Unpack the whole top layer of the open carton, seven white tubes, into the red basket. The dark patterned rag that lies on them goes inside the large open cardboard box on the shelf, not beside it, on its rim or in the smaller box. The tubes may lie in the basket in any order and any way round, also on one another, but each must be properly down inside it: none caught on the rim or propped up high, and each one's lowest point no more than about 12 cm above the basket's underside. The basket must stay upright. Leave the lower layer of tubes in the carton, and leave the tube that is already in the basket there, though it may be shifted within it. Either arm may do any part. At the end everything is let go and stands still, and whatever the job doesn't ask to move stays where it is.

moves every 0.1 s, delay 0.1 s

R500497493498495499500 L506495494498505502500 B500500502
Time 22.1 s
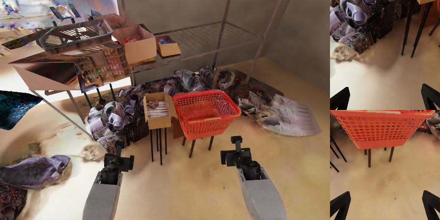C545 R584687364505562578599488503089e580657212 L445693360496565576599512495089e447657210 E500544

R501494487496489497500 L513493488496511504500
R506490480495484494490 L517488482495516507500
R511489476494481493490 L516488477493518509500
R510488473492478493488 L517486475492521509500
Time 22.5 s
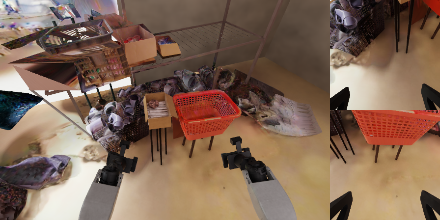C545 R583684358492566574596486523079e593654210 L454688354507570572595518474089e436654209 E500544

R506487471491475492493e579472495 L517484477493522510500
R506485468490473491490e584465499 L516483477493522511500
R507484465490471491493e589456502 L518482476492524511500e438474518
R508484462489468490490e592448507 L519478478492525511500e442473524
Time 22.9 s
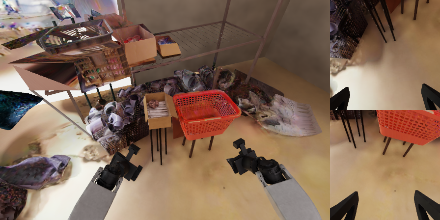C545 R582680351479573565587484547065e613647209 L463683345518577561581523446089e418649210 E500544

R508483459488465490493e593440511 L518477479492526512500e473487518
R508482456486463489490e592433516 L517477480493525512500e485492517
R509479455486461488494e590427521 L522479479492524510500
R510477452485459488490e586423525 L527480476491525509500
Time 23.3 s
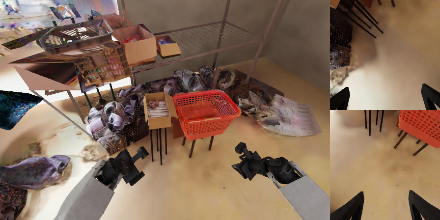C545 R582678341468580551571485569052e631636210 L472676335526586543554525419089e406642218 E500544

R511474452485457487493e580420529 L515478484494522511500
R513474449484456487490e574419530 L508476491497520511500e475477537
R515474447484455486494e566420531 L514477488496520509500e483480537
R518474448485457486490e556426529 L520479484495521508500
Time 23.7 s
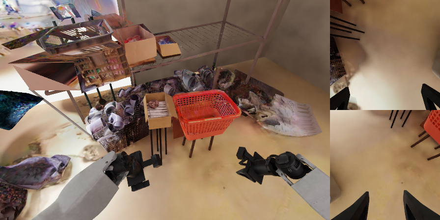C545 R580673331460586531544489589039e647622216 L479669326524594526521521405089e396634231 E500544

R519474451486459486493e546433527 L521478485494521509500
R519476459488465488493e535445522 L518476487495521509500
R518478470491473490500e524459517 L519475486495522509500e502485542
R514484491498487494500e512478509 L519477487496520508500e505488538
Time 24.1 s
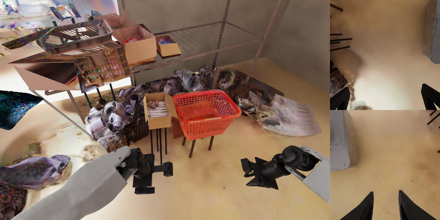C545 R584667315464593499503503600029e658607222 L487662317519598510493512401089e394628244 E500544

R506493503502498498500 L518481491497515506500
L511488499499507502500
R500503498 L504494504
R500502499 L500500502
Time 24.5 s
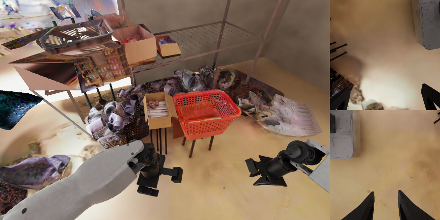C545 R585664317465594500501500600029e660603224 L491657315515599506479509403089e395625253 E500544

L501503500
L501503500
L501502500
hold
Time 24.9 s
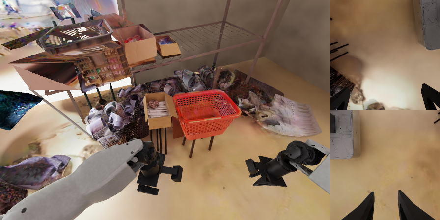C545 R585665317465594500501500600029e660603225 L491657315515599506479509403089e395625254 E500544

hold
B505499501
B510499502
B515498503
B518497504
B519496504
B519496504
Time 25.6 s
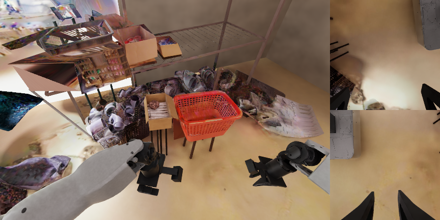C544 R589662320465594500500500600029e664601227 L495654317515599506479509403089e399622255 E500544

B519496503
B519496503
B519496503
B519496503
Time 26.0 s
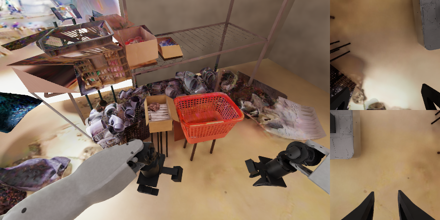C545 R583661315465594500502500600029e657599222 L489653314515599506478509403089e392621253 E500544

B519496504
B519496504
B519496504
B519496503
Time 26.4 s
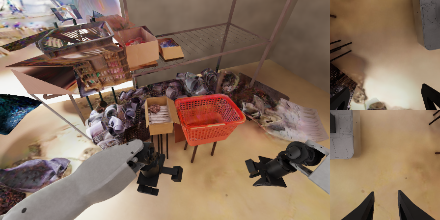C544 R584660314465594500502500600029e659598221 L491652312515599506478509403089e394620251 E500544

B519496503
B519496503
B519496503
B519496504
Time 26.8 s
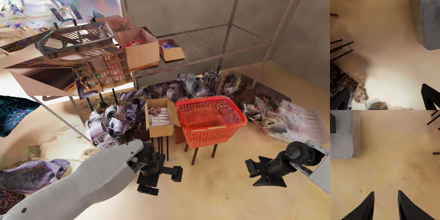C544 R586662317465594500501500600029e661600225 L492654315515599506479509403089e396622253 E500544

B519496504
B519496504
B520495503
B520495503
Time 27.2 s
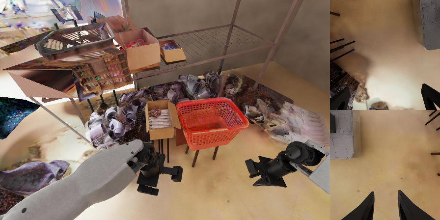C544 R585659314465594500501500600029e659597222 L491651313515599506478509403089e395618251 E500544

B519496503
B519496504
B519496504
B519496504
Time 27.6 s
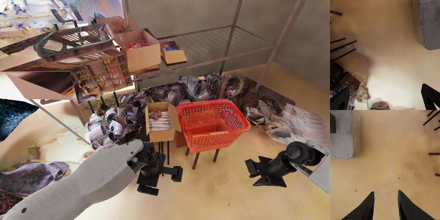C545 R587662317465594500500500600029e663600226 L493654314515599506480509402089e397622251 E500544

B519496503
B519496503
B519496503
B519496503
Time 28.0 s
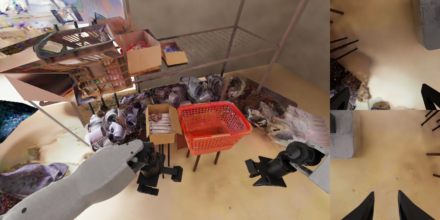C545 R584663315465594500501500600029e659602223 L491655313515599506479509403089e394623252 E500544

B519496504
B519496504
B519496504
B519496504
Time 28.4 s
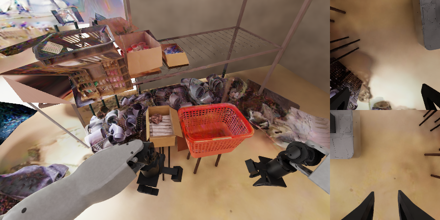C545 R584663315465594500501500600029e658601222 L490654313515599506478509403089e394622252 E500544

B519496503
B519496503
B519495503
B519495504
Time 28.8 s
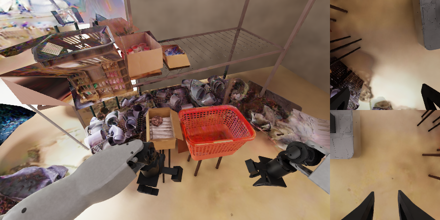C544 R585661317465594500501500600029e660600225 L491653315515599506479509403089e395621253 E500544

B519495504
B520496504
B520496503
B520496503
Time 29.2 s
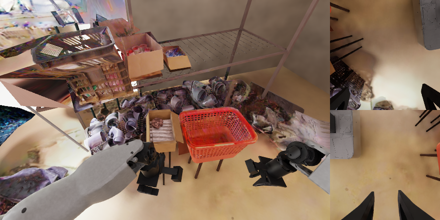C545 R582661314465594500500500600029e657599222 L488653312515599506479509403089e392621249 E500544

B519496503
B519496503
B519496504
B519496504
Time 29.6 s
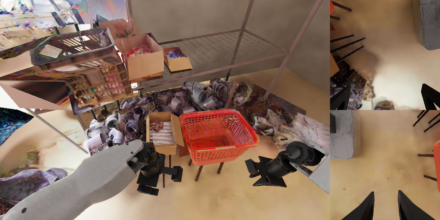C545 R586663314465594500501500600029e661601221 L492655312515599506478509403089e396623251 E500544

B519496504
B519496503
B519496503
B519496503
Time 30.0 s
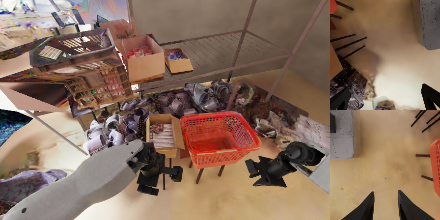C545 R585661316465594500501500600029e660599224 L491653314515599506478509403089e395621253 E500544

B519496503
B519496504
B519496504
B519496504
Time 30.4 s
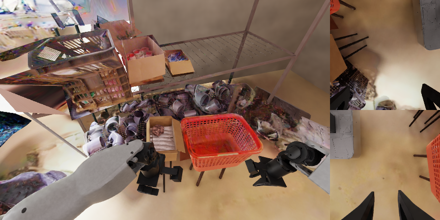C545 R590664313465594500500500600029e666602221 L497656311515599506479509403089e401624248 E500544

B519496503
B519496503
B519496503
B519495504
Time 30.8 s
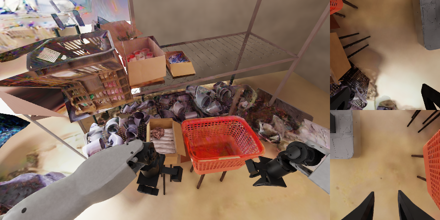C544 R586661317465594500501500600029e662599225 L493653315515599506479509403089e396620253 E500544

B519495504
B519495503
B519496503
B519496504
